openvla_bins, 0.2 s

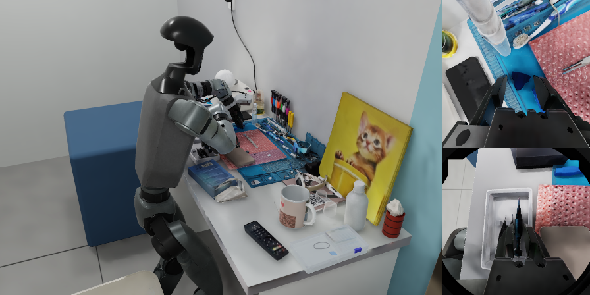R -55 -10 1478, -36 49 79, 89 -8 45, 14. L 83 -99 1654, 50 76 42, -11 53 -84, 45. Camera 739, 0 -87 -49

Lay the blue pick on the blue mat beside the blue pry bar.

127 132 130 128 127 128 0 128 128 128 128 128 127 159
